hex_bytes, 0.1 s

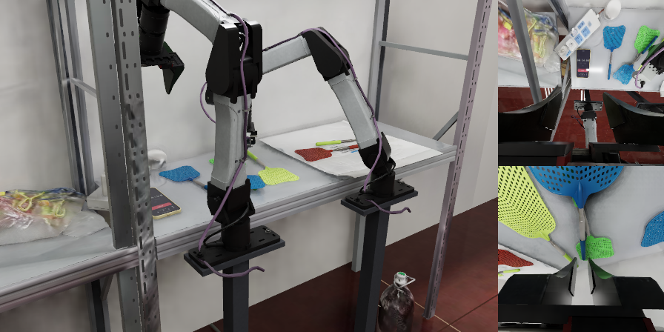R -22 523 1406, -1 100 6, -100 -1 -5, 23. L -228 277 1142, -29 88 37, 81 2 59, 87. Camera 580, 0 38 93, 100 0 0

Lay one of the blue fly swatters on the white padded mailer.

80180181B800800800BA6800800800800800800000
